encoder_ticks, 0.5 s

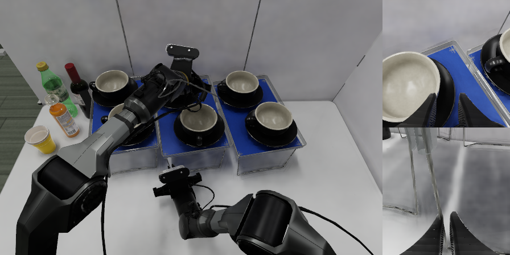R joints 62 136 -66 51 -52 -23, 369 73 41, 88 33 -34, 35 -94 0, 5. L joints -33 124 -122 19 44 -25, 537 15 251, 72 -22 -66, -29 -96 1, 21. Camera 1 8 732, 61 0 -79, 0 -100 0
2752,3599,1299,2631,1458,1791,5,1670,3462,664,2264,2546,1768,21

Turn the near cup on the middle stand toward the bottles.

2752,3599,1299,2631,1458,1791,0,1528,3462,676,2480,2659,1493,22
